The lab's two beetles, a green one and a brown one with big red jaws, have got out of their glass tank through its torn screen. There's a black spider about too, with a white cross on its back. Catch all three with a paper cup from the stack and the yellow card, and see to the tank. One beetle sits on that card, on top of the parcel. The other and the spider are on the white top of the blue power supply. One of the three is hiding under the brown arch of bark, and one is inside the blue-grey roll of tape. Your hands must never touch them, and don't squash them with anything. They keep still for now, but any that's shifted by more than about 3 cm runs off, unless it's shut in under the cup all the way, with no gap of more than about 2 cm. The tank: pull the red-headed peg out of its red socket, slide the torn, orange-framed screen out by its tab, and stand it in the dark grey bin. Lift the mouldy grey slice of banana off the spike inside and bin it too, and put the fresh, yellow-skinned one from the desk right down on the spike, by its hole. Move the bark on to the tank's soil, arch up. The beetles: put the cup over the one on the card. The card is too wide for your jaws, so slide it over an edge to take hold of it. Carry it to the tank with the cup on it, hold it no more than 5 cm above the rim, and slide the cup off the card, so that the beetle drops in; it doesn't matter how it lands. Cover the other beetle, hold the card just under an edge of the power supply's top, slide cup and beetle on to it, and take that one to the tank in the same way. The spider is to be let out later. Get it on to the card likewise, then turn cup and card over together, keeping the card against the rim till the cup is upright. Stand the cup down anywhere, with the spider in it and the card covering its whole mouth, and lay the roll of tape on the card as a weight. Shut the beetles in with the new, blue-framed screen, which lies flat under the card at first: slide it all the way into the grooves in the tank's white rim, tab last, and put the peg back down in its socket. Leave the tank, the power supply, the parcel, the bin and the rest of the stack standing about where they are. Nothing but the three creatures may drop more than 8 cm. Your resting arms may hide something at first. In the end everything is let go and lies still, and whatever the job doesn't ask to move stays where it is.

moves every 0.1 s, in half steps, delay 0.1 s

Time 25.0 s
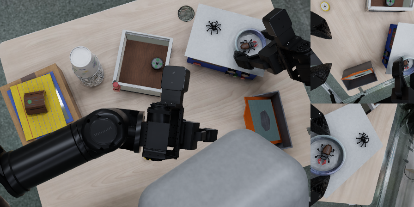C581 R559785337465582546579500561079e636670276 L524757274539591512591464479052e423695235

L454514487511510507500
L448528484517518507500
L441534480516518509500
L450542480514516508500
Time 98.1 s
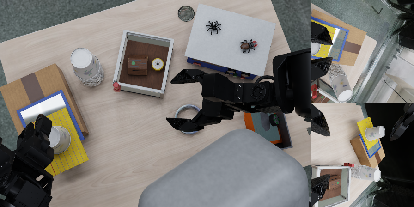C581 R505757293424564510512500599081e630672283 L431758279485572567573462557026e443700153

L526504426526488480500
L527510424524490482500
L516512440514492487500
L518516443512492485500
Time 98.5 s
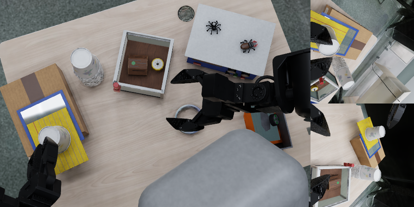C581 R505757293424564510512500599081e630672283 L436758268489562578565445553026e458691137

L519516439519492483500
L516524440512494485500
L519528445515494481500e512462478
L521526446525492478500e507468483
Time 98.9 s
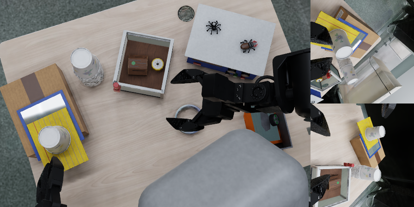C581 R505757293424564510512500599081e630672283 L440759258492552585556431547026e467683131

L527546441521490475500
L522548452521490475500
L515544469525488476500e499524512
L508544479525488476500e486536519
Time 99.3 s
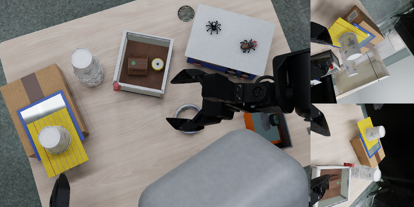C581 R505757293424564510512500599081e630672283 L444766248493536593539415535026e470681131

L513550491525492476500
L504550501525490476500
L499552510525488476500
L500548515522488479500e483560545
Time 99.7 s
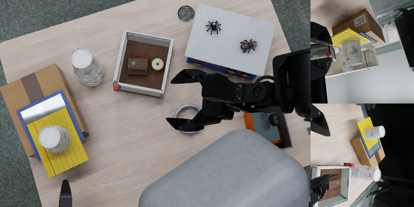C581 R505757293424564510512500599081e630672283 L445774246491518598521404520026e469690136

L501534513514492485500e476540533
L506528510511498489500
L502524509511496489500
L501522511511496491500
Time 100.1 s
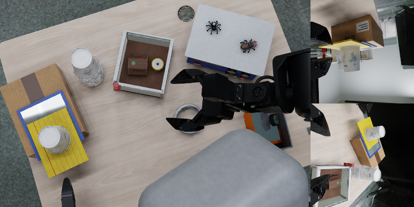C581 R505757293424564510512500599081e630672283 L444781248487508599510401510026e466699143

L501518511508496492500
L500514508506496493500e482516520
L502512507508496494500e478516519
L506514508508500494500
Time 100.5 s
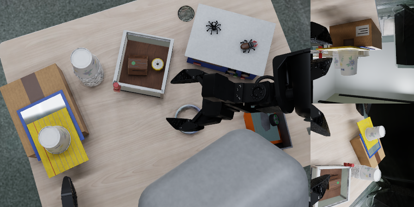C581 R505757293424564510512500599081e630672283 L444784249483503599504400504026e465704148

L504516509507498491500
L500510506505498495500
L503504505
L503502505
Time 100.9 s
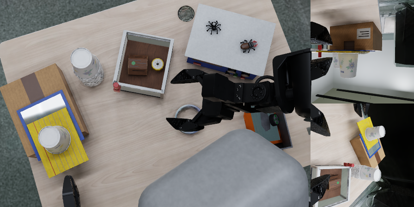C581 R505757293424564510512500599081e630672283 L444786249482500598501400500026e464707151

L503500505
L503498505
L501500502
hold
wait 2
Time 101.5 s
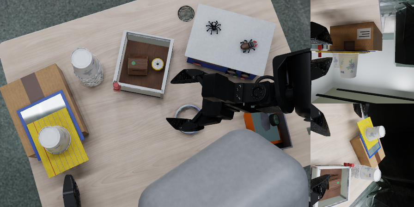C581 R505757293424564510512500599081e630672283 L444786250482499598500400500026e464707152

hold
L498498514
L496498524
L496496522
L497496520
L497498518
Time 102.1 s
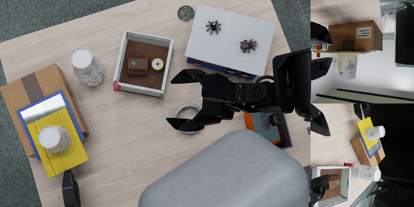C581 R505757293424564510512500599081e630672283 L444786253482500598500400500026e464708153

L497496520e482502505
L497498518e480502505
L501498513
L499498512
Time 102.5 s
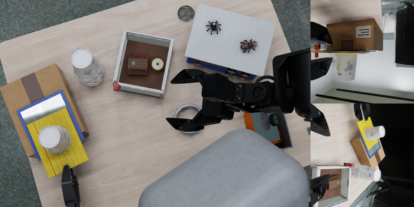C581 R505757293424564510512500599081e630672283 L444786256482500598500400500026e462709154

L494498513
L494498515
L495498509500500500474
L497498503500500500474
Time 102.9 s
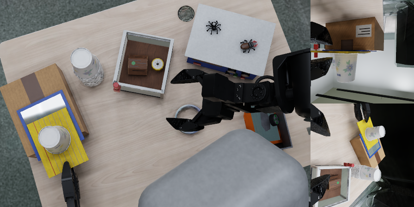C581 R505757293424564510512500599081e630672283 L443786258483500598500400500022e461709155

L498498499500500500483
hold
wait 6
L505488497
L510474494500502500497
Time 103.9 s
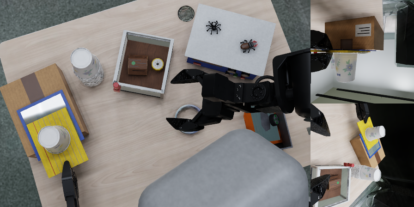C581 R505757293424564510512500599081e630672283 L443786258483500599500400500004e461709154

L529474485500506500497
L545480479501510502497
L559488481500514500497
L563490488500514500497
